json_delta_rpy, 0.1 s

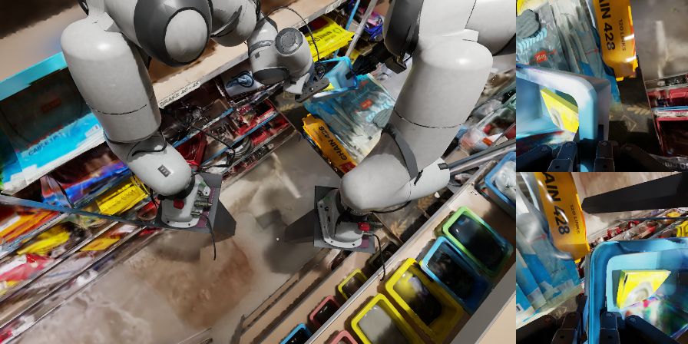R 529 -303 169, -16 57 -81, -35 73 59, 17. L 451 -133 178, 38 -33 -86, -37 80 -47, 17. Camera -189 5 887, 33 3 -94, 12 -99 1

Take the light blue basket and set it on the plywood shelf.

{"right": {"grip": 0.00}, "left": {"grip": 0.00}}
